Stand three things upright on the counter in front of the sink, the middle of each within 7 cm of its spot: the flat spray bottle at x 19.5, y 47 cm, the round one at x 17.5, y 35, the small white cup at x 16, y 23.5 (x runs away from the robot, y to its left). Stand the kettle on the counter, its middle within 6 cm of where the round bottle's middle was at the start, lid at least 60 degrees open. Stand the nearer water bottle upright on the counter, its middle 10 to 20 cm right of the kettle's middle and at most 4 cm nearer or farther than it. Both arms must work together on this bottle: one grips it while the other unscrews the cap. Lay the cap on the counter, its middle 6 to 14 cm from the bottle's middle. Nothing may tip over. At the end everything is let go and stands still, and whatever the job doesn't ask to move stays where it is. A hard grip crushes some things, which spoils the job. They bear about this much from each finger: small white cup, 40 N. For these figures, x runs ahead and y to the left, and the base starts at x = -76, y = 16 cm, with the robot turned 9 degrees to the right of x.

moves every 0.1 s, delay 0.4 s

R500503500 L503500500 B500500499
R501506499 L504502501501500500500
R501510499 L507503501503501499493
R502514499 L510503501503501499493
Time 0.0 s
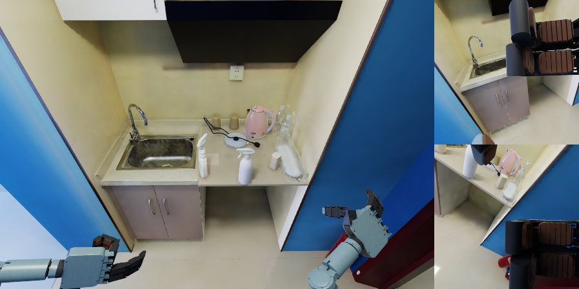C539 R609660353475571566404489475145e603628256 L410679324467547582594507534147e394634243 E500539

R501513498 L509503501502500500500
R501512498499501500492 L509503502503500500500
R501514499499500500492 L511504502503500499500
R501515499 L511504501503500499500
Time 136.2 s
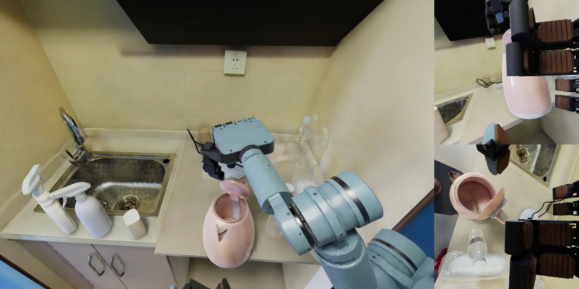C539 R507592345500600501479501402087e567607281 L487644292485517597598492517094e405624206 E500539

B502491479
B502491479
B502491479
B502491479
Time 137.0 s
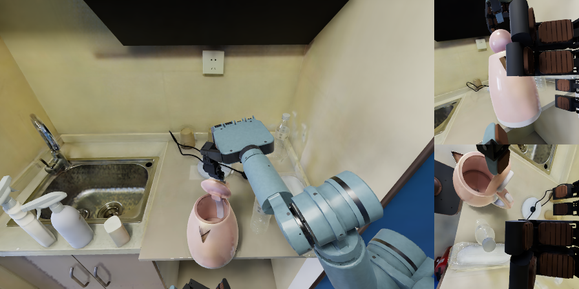C539 R507593345500600501478501402087e567608281 L487645292485517597598492517094e405625206 E500539

B502491479
B502491479
B502491480
B502491480
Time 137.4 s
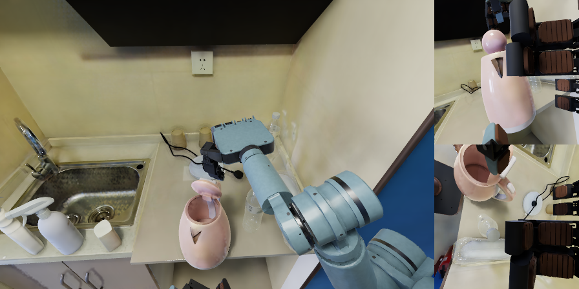C539 R506593347500600501478501402087e566608283 L486645295486517598598492516094e404625209 E500539

B502491480
B502491480
B502491479
B502491479
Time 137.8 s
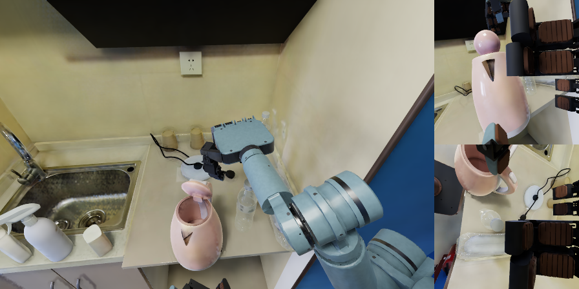C539 R507590346500600501479501402087e567605282 L487642293485517597598492517094e405622207 E500539

B502491479
B502491479
B502491479
B502491480
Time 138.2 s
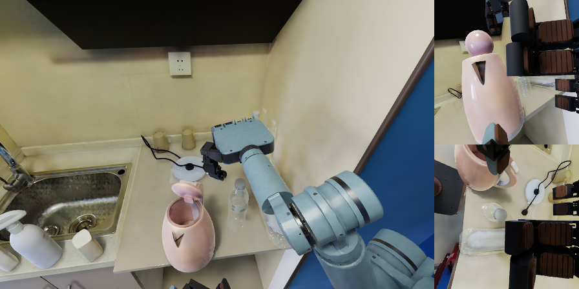C538 R502587342500600501479501402087e563602278 L483639289485517597598492517094e401619203 E500539

B502491480
B502491479
B502493485
B502496490
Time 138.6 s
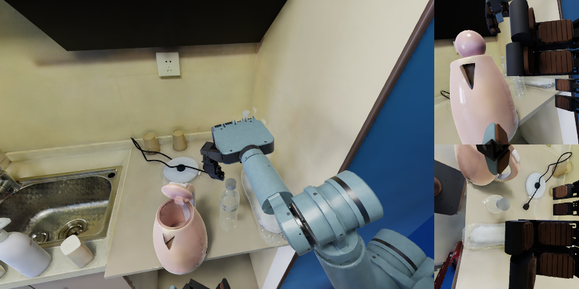C539 R506590345500600501478501402087e566605281 L486642292485517597598492517094e404622206 E500539

B501498495
hold
hold
hold
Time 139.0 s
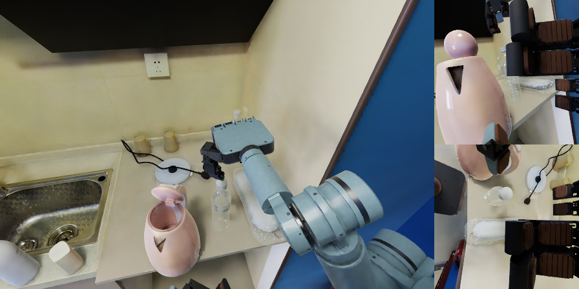C539 R504593348500600501479501402087e564608285 L484645296485517597598492517094e402625209 E500539

hold
L501501502e500501502
L503503507500498499500e501502505
L507504514499495497500e504504508
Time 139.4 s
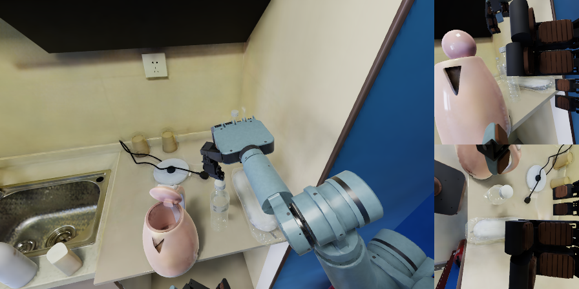C539 R503593348500600501479501402087e563608285 L484645295484517597598492517094e402625209 E500539

L511506519498494497500e507505513
L515507523499493497500e509506518
L518509525499492497500e510506520
L522511525498491497500e512506524
L523510526499491498500e513505527
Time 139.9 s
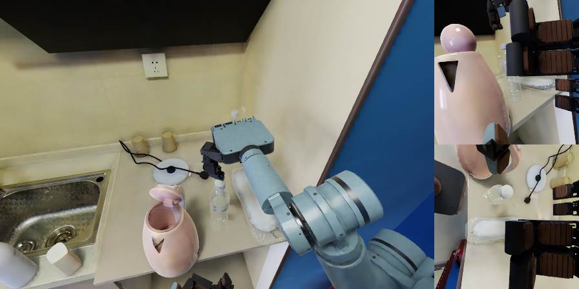C539 R503593348500600501479501402087e563608285 L486647301479519596597490523094e404627213 E500539

L525511524500492500500e514504529
L525511523502491502500e514503531
L524509521504492503500e514501532
L522507519505493504500e514500532
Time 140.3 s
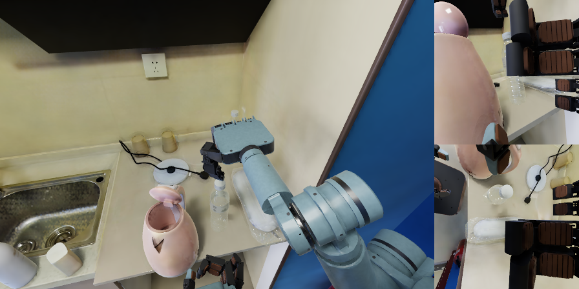C539 R503593348500600501479501402087e563608285 L495652312467522592592486537094e408629223 E500539

L518506518507493505500e514498532
L515502517510494506500e513496531
L510501516510494506500e512495530
L506495517513495508500e513494525
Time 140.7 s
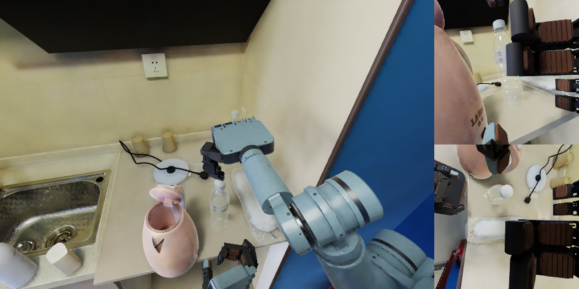C539 R506593346500600501480501402087e567608283 L507657319453517587587489549094e418629233 E500539

L502492516513494507500e512493525
L500491514512495505500e509493523
L499488514512496505500e508493519
L497489512511497504500e506494515
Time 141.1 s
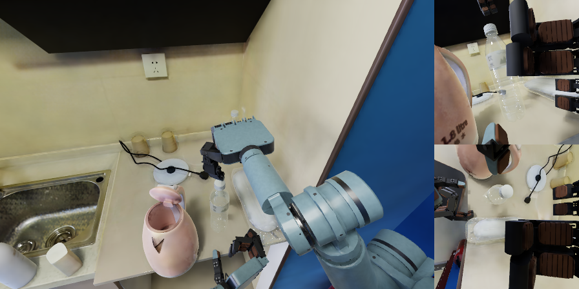C539 R506593346500600501480501402087e567608283 L511657327443495582582488556094e423627247 E500539

L498491508507498502500e504496511
L499494505504499502500e503497506
L500498502e502499502
hold
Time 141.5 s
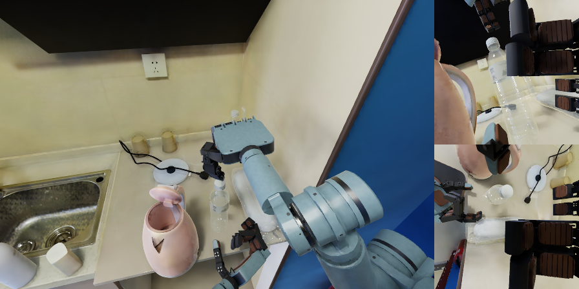C539 R506593346500600501480501402087e567608283 L510653332439479577580484558094e426625253 E500539

hold
hold
hold
R500505500
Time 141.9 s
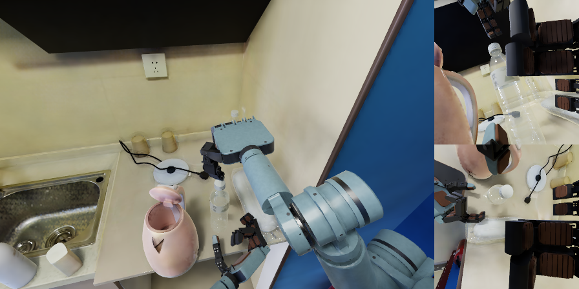C539 R506593346500600501480501402087e567608282 L510651333439476576579483559094e427624255 E500539

R499510500500501500500
R499513500500502500491 L498500502
R499514500500502500491e499510488 L497499504
R500514500e499510488 L496498505
R499514500500501500494 L494498507
R500514500500502500493 L493498509
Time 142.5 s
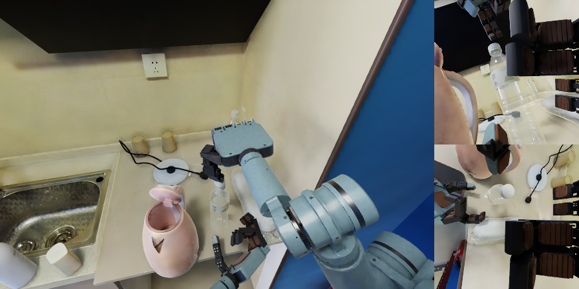C539 R506597346500600501478501403081e567610280 L510651333439476575579483559094e426624256 E500539

R500514500 L493498509
R499514500500501500495 L493497508
R500513500500501500493 L493497508
R500511500 L494498507
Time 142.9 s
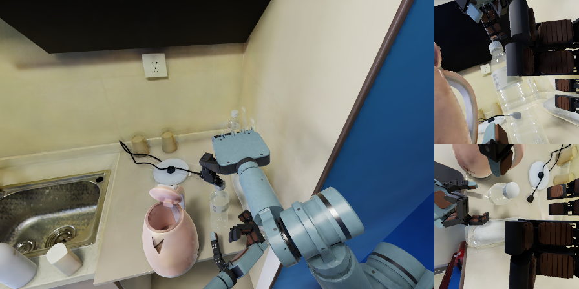C539 R506602346499600501476501403071e568613277 L508650336439476576579483559094e425624257 E500539

R500510501500501499500 L495499506
R500509501500502499494 L496499506500500500495
R499508500500501500494 L496498506500500500495
R499507500 L495498506
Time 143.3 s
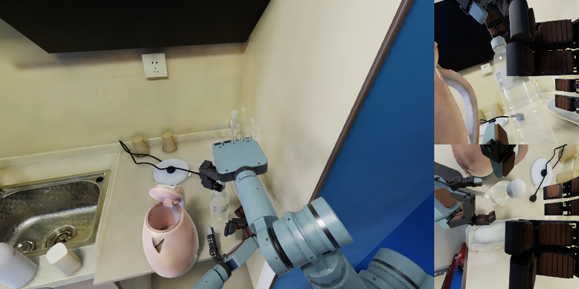C539 R505607346499600501475501403065e569615275 L505649339439476576579483559094e423625258 E500539

R500507500 L496499505
R500506500 L497499504
R500505501500501500495 L498500504500500500487
R499504502500501500495e502498505 L499501505500500500487
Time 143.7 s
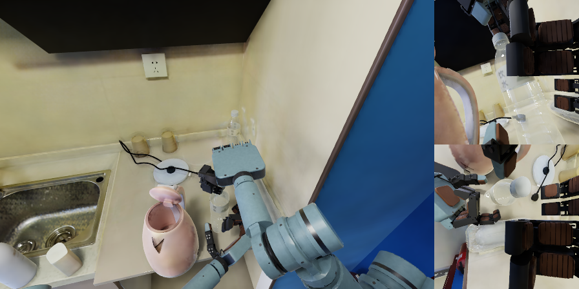C539 R505610346499600501473501404058e569616274 L503648342439476576579483559091e421625259 E500539

R499504502e503498506 L500501505
R500503502 L501500504
R500503501 L500500503
R500503501500500500495 L500501502501500500492
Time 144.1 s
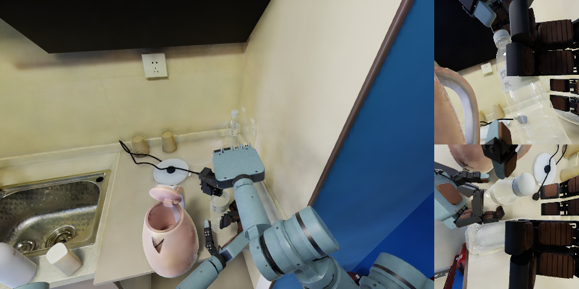C539 R504613346499600501473501404053e570617274 L502648344439476575579483559076e420624260 E500539

R500503501500500500495 L501501502501500500492
R500502501 L501500502
R499502501 L501500501
R499502501 L501500501
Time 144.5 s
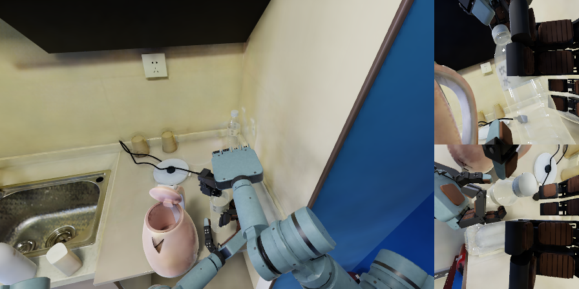C539 R505614347499600501472501404051e570617275 L502649345439476575579483559074e420624262 E500539

R500503501 L501501502
R500502500
R500502501 L500500500500500500473
R499502501 L500500500500500500472
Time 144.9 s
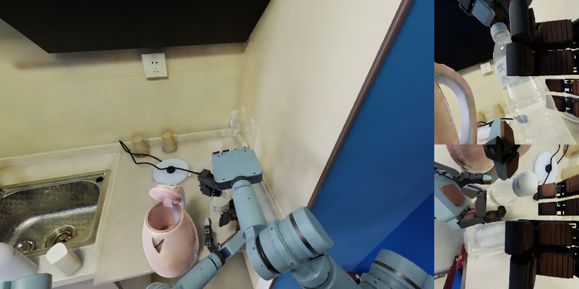C539 R504615348499600501472501404048e571617275 L502649346439475575579483559069e420623263 E500539

R500502501 L500500500500500500492
R500502501 L500500500500500500493
L500500500500500500493
R500501500500500500470
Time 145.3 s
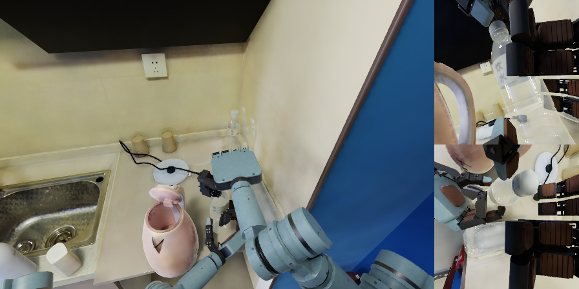C539 R504616348499600501472501404048e571617275 L502650346439476575579483559057e421623264 E500539

R500500500500500500470
hold
hold
hold
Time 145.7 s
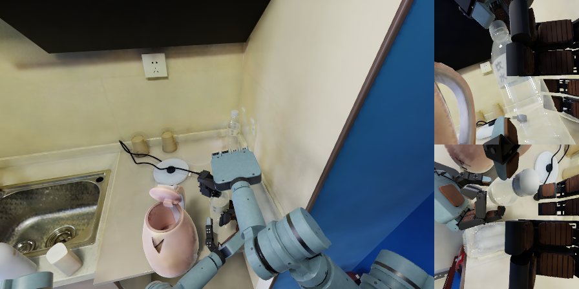C539 R504616348499600501472501404027e571617275 L502650346439476575579483559057e421623264 E500539

hold
L500501500500500500504
R500500500500492500500
R499501500500484500500
